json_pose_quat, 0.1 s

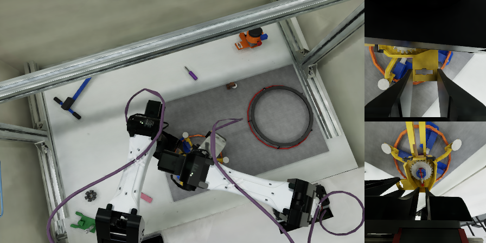R 224 35 111, 14 -18 -97, -78 -63 0, 17. L 282 73 103, -25 -22 -94, -67 75 0, 37. Camera 233 70 956, 18 -5 -98, -28 -96 0
{"right": {"position": [0.224, 0.035, 0.111], "rotation": [0.049, 0.897, -0.427, 0.102], "gripper": 0.017}, "left": {"position": [0.282, 0.073, 0.103], "rotation": [0.158, 0.351, -0.921, 0.060], "gripper": 0.037}}

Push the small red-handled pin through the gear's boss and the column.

{"right": {"position": [0.229, 0.031, 0.097], "rotation": [0.057, 0.896, -0.427, 0.105], "gripper": 0.016}, "left": {"position": [0.282, 0.073, 0.104], "rotation": [0.158, 0.352, -0.921, 0.059], "gripper": 0.000}}
